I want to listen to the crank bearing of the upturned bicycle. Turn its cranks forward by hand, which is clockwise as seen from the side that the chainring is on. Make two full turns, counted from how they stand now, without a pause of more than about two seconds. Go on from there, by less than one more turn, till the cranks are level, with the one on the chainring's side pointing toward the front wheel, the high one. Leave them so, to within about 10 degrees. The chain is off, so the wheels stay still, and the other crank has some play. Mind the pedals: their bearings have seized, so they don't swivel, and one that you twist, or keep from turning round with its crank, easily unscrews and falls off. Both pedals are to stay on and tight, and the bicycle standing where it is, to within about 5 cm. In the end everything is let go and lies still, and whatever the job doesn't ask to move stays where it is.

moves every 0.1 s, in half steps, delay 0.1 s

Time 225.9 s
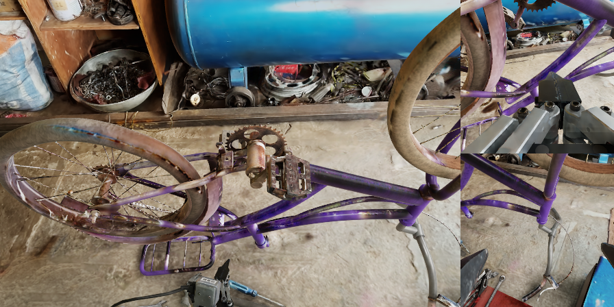C549 R618697345473557578594499534102e627661197 L480714365530522593595500469000e416722218

L545478539514498497500
L555472547516498493500
L538486530508500495500e501518550
L534486534512500495500e493514555
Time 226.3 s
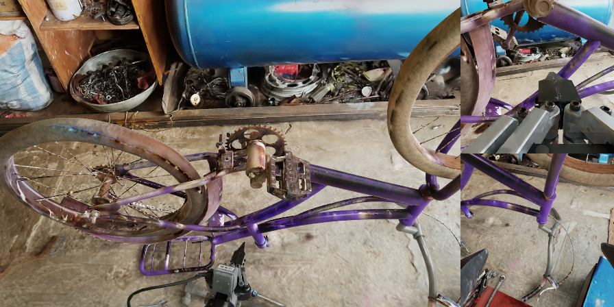C549 R618697345473557578594499534102e627661197 L488710372529514595595500470000e421727227

L541480547518500497500
L545486549516500497500
L532488536512500497500
L520492533512500495500e497506542
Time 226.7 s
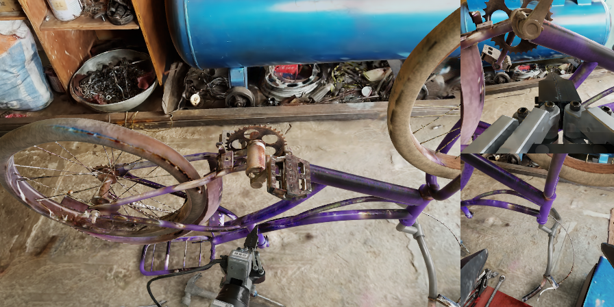C549 R618697345473557578594499534102e627661197 L495706380529503596596501471000e423730237

L514494533512500495500e491504543
L512500531510500499500
L510498525510498499500
L507498520508498497500
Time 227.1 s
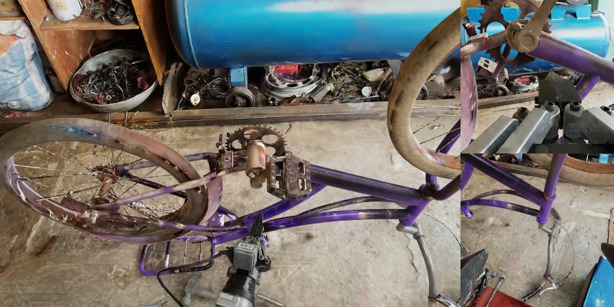C549 R618697345473557578594499534102e627661197 L498704387529493596596502472000e423732244

L509500515506500498500e488498529
L507498514e482496529
L507498514504500500500
L507496512506500498500
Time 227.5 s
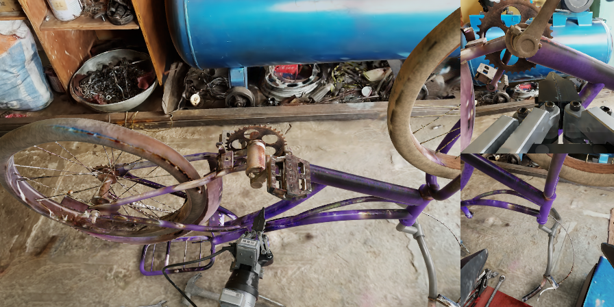C549 R618697345473557578594499534102e627661197 L499704390528490595596501472000e422732248

L505498512
L505498510504500500500e489496521
L504498504e487496517
hold
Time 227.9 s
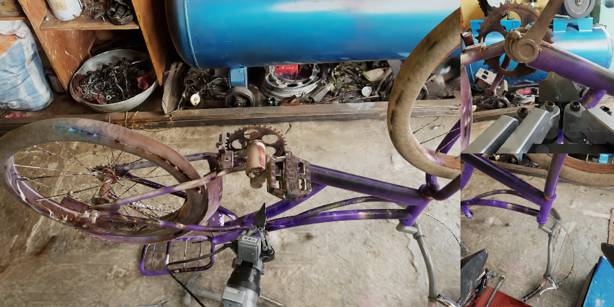C549 R618697345473557578594499534102e627661197 L499703392528487595596501472000e422732251

hold
hold
hold
L517484521504500498500
L535470540508498497500
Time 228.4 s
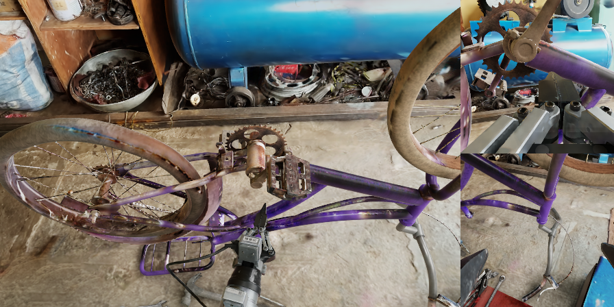C549 R618697345473557578594499534102e627661197 L500703392528486595596501472000e422732253

L532472536508498497500
L529474540508498497500e518500557
L527470550512498497500e516496569
L525470543512500497500
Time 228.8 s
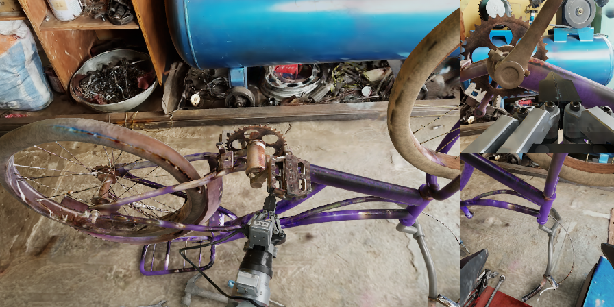C549 R618697345473557578594499534102e627661197 L506697400526480594596501474000e428733262

L500466526516494497500
L481450515524486494500
L463454510522478495500e504496528
L446464505518472495500e500494526
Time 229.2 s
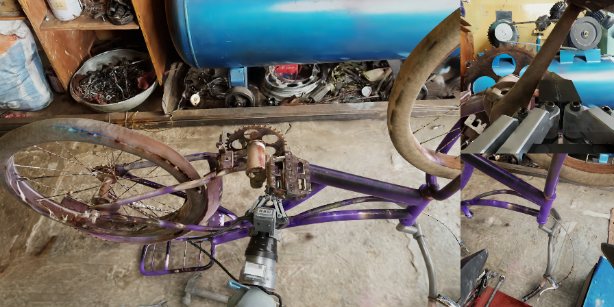C549 R618697345473557578594499534102e627661197 L505690405518466592598501481000e432732269

L426468505514466497500
L420482507506462496500
L424506507494462496500
L422526509486464497500e507498510
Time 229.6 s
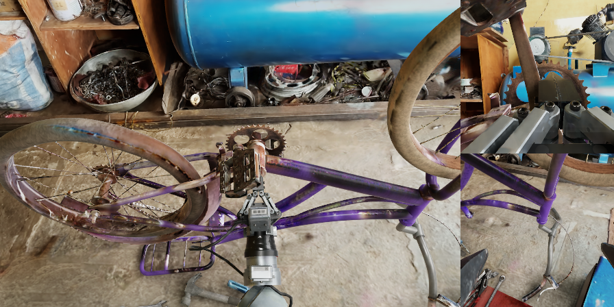C549 R618697345473557578594499534102e627661197 L495685405499460592600500502000e434732271

L430546508478470495500e497496512
L442558510472476496500
L468564506470486494500
L482570503467492490500e502500500
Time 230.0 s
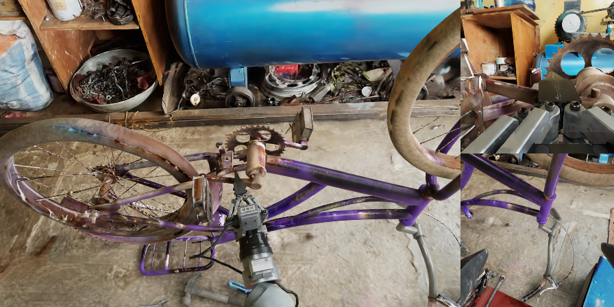C549 R618697345473557578594499534102e627661197 L483692407480474595598499520000e436733273

L498584504463502492500e484496505
L500500500500500500500
L500500500500500500500
L502498502
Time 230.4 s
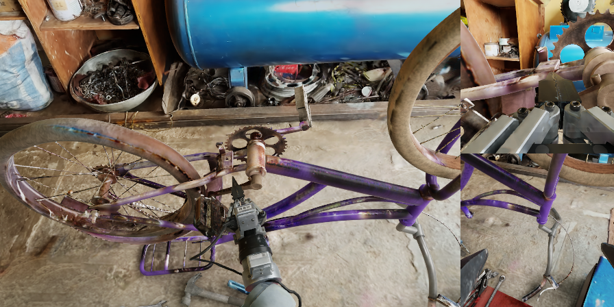C549 R618697345473557578594499534102e627661197 L482697407478484596598497522000e435732274

hold
L496492498
L494512496498498502500
L490524493496496502500
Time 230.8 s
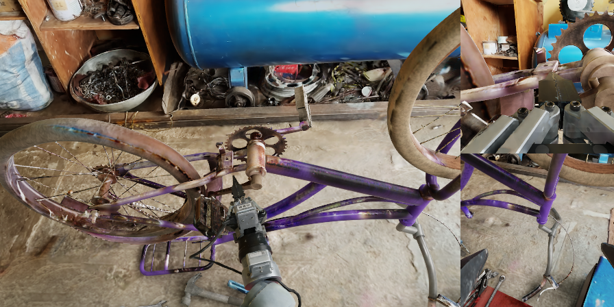C549 R618697345473557578594499534102e627661197 L482697407478486597598497521000e435732274

L502546496484502499500
L518562501472508496500e480494507
L536560502472518496500e469490514
L554562501472528500500
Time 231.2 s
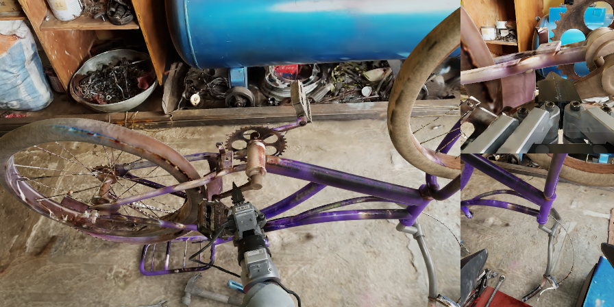C549 R618697345473557578594499534102e627661197 L482704407480497598598497520000e433732274

L566544498480534501500
L572526495488536501500
L574506493498536502500
L580492491506538502500e455482519
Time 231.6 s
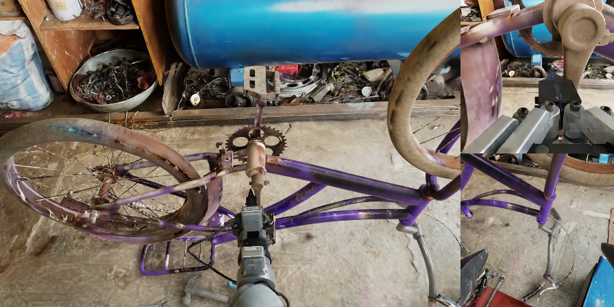C549 R618697345473557578594499534102e627661197 L492711407501508600600500499000e426730275

L581472489514536497500e459482519
L575456489522532497500
L556440490528524494500
L536430492532516492500
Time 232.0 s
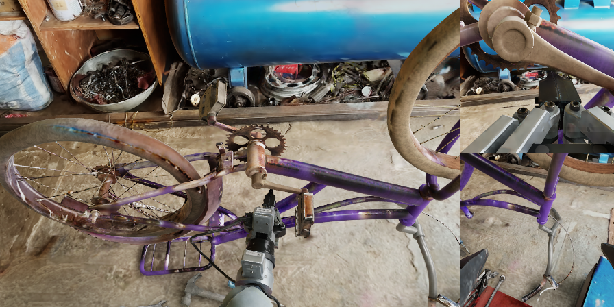C549 R618697345473557578594499534102e627661197 L506706406524496597597501476000e418726278

L514424495534506492500
L500418496535500490500
L480418497533490490500e524510496
L464422498531482490500e534514494
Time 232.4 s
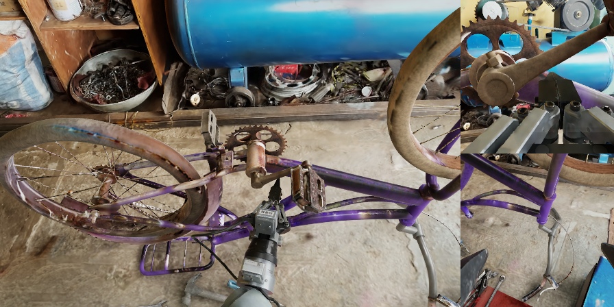C549 R618697345473557578594499534102e627661197 L508695405526476594596502474000e418726279

L444442502523472490500
L434462504518468495500
L428482505508466495500
L424496507500464496500
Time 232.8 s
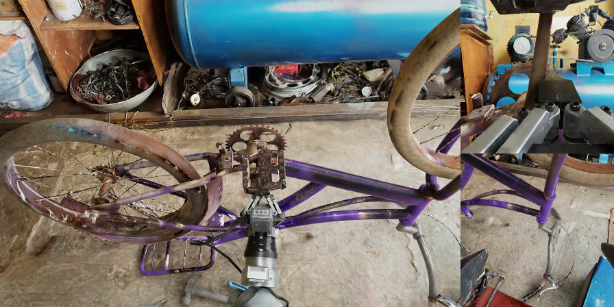C549 R618697345473557578594499534102e627661197 L499684404508460591600500491000e425729278

L422514509492462497500
L424532509486464497500
L438550508476472496500e516504495
L448564509470478494500e510502497
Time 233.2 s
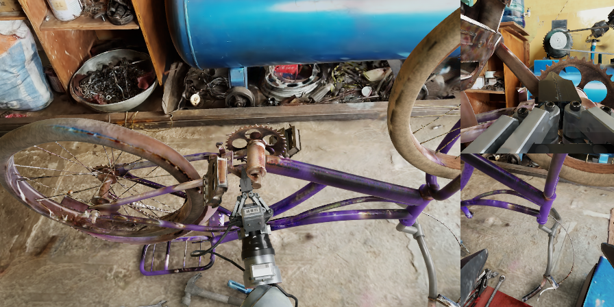C549 R618697345473557578594499534102e627661197 L487687405486466593599498515000e431731276

L470570508468488494500
L488570505467496492500
L506574502465504492500
L520582503464512494500e488498499
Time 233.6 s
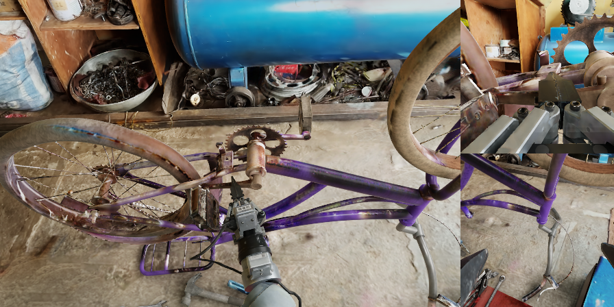C549 R618697345473557578594499534102e627661197 L481698406478487597597497522000e433731275

L540572501468522498500e470492506
L556556498474528502500
L568530496486532501500
L576518495492536501500
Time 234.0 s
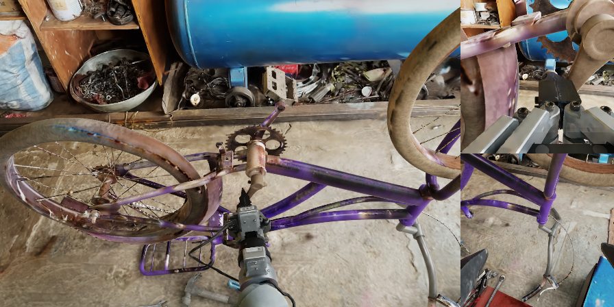C549 R618697345473557578594499534102e627661197 L489711407494507600600500506000e427730276

L578500493500538500500
L582484493508540499500e455480519
L576464491518534497500
L565448490524528496500
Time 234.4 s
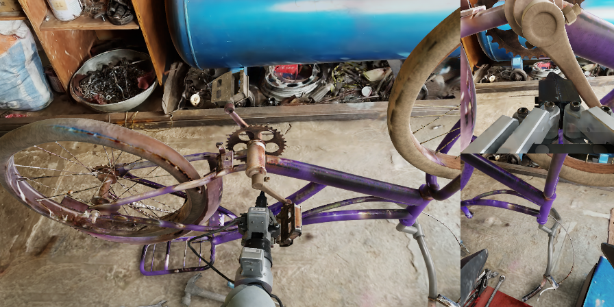C549 R618697345473557578594499534102e627661197 L500711407515505599599500485000e420727277

L548436491530520494500
L532426492534514492500
L510422493535504490500
L494418496535496490500
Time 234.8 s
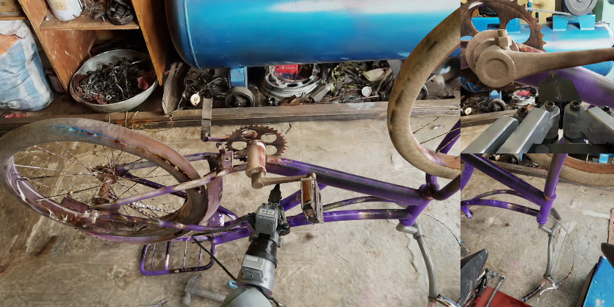C549 R618697345473557578594499534102e627661197 L509699405527483595596501473000e417726279

L474422498531486490500
L458428501530480492500e532514494
L444444502522474493500e535516490
L430468504514466493500
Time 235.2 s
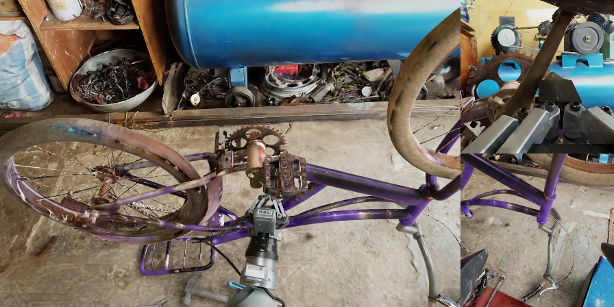C549 R618697345473557578594499534102e627661197 L504687404517464592598501482000e421727279

L424486505506462496500
L422502507498462498500
L426520509490466497500
L436530508486472495500
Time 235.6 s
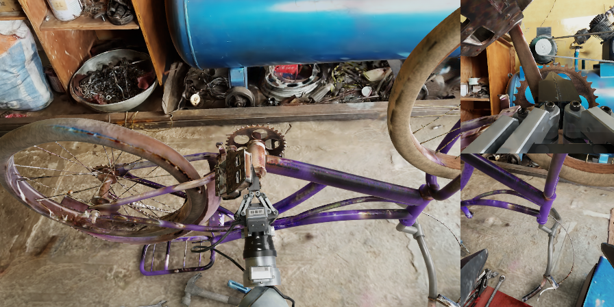C549 R618697345473557578594499534102e627661197 L492684404495461592600499506000e427729278

L452530507486480497500e504500504
L466532506486486497500e497496508
L476530506486490499500
L482526503488492499500
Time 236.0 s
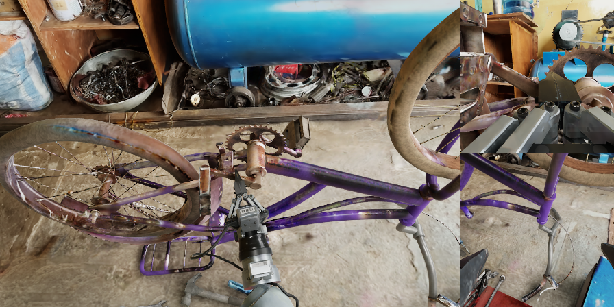C549 R618697345473557578594499534102e627661197 L484689405482470594598498519000e430730278

L484526503490494499500
L486526503490496499500e493496508
L488528503490496499500e489494511
L492524503490496499500
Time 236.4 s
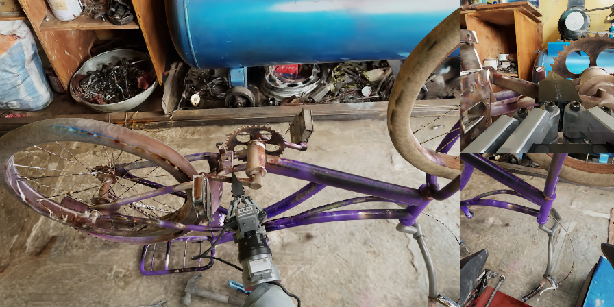C549 R618697345473557578594499534102e627661197 L482692405479475594598497521000e430730278

L494522502490498499500
L494526502490498499500
L496524502492498501500e489494511
L496524502492498501500e489494511
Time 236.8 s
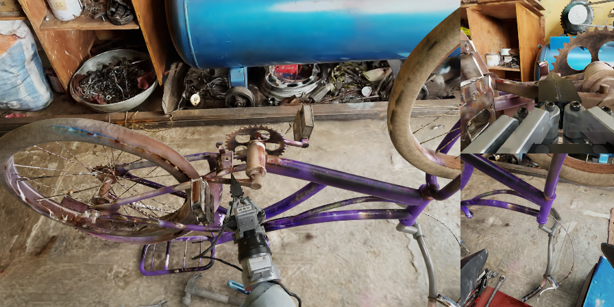C549 R618697345473557578594499534102e627661197 L481693406477479595597497523000e429729279

L498516502
L498514502
L498514502
L498514502
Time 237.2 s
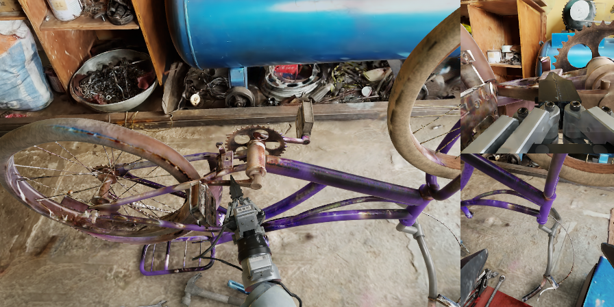C549 R618697345473557578594499534102e627661197 L481694406477480595597498523000e428729280

L498514502
L498514502
L498514502
L498518502
L498524502492500499500
L498522502492500499500
L500520500494500500500
L500518500
L500518500
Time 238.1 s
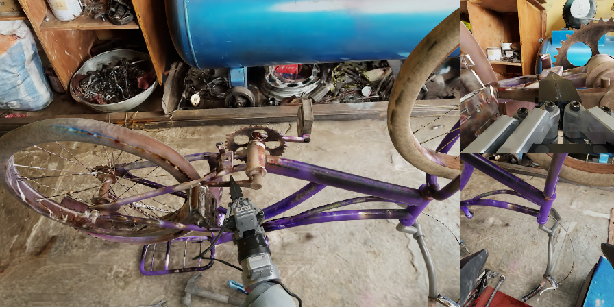C549 R618697345473557578594499534102e627661197 L481695406477482595597497523000e428729280

L498518500
L498516502
L498516502
L500518500
L512508475496500500540
L525496450496500500540
L538486435496502500540
L527486456498502498540
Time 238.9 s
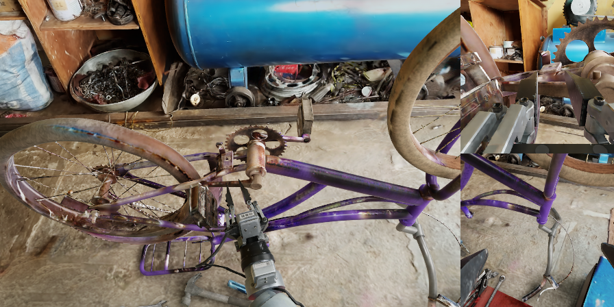C549 R618697345473557578594499534102e627661197 L483695400476483596597499524033e429730278

L519490455500502498540
L516494439500500500540
L520498431500502500536
L515500455500502498523
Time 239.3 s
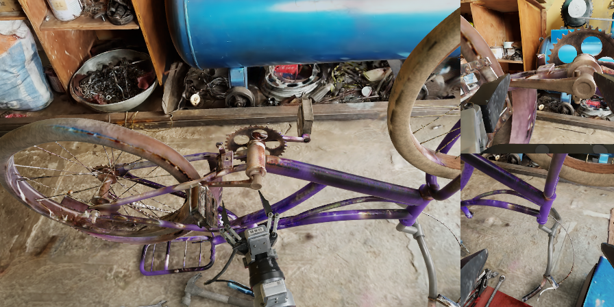C549 R618697345473557578594499534102e627661197 L487693389476483596597499524085e430731273

L510502463500500498511e510510467
L508502463e512510463
L506506466
L506504472
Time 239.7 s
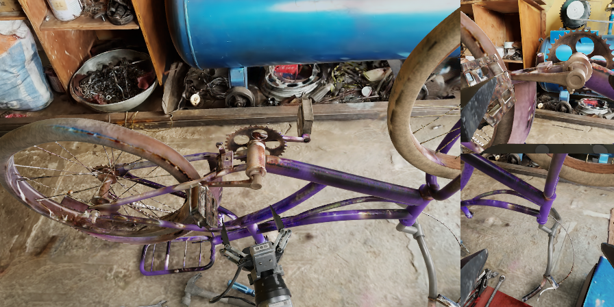C549 R618697345473557578594499534102e627661197 L489693382476483596597498524101e431733267

L504502476
L505502480
L503502484e508504475
L503502486e508506473
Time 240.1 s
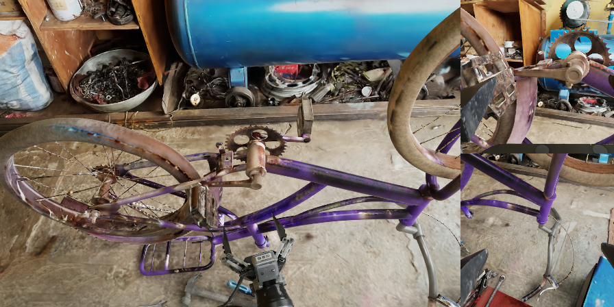C549 R618697345473557578594499534102e627661197 L490693377477483596597498523101e431733264

L501504486
L501502488
L501500490
L501500492
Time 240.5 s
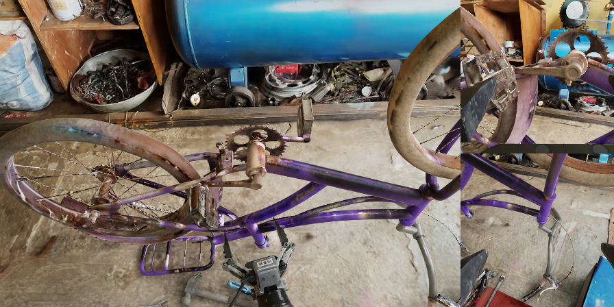C549 R618697345473557578594499534102e627661197 L490694375476483596597498524101e432734261

L502500496
hold
hold
hold
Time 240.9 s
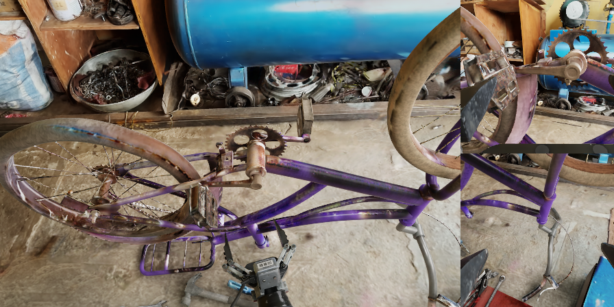C549 R618697345473557578594499534102e627661197 L490694374476483596597498524101e432734261

hold
hold
hold
hold
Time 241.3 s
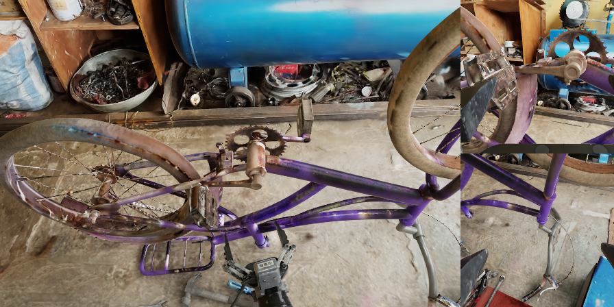C549 R618697345473557578594499534102e627661197 L490694374476483596597498524101e432734261

hold
hold
hold
hold
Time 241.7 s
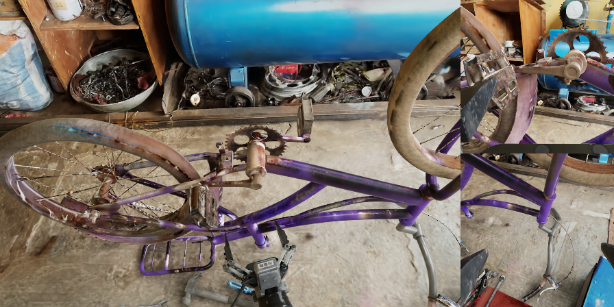C549 R618697345473557578594499534102e627661197 L490694374476483596597498524101e432734261

hold
hold
hold
hold
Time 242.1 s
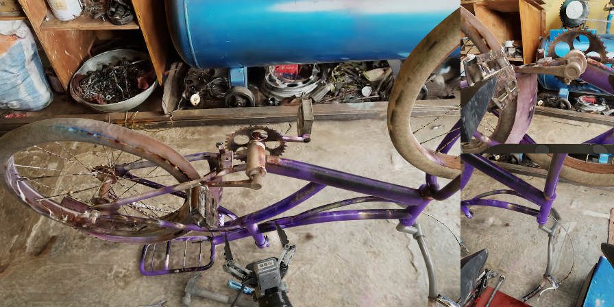C549 R618697345473557578594499534102e627661197 L490694374476483596597498524101e432734261

done
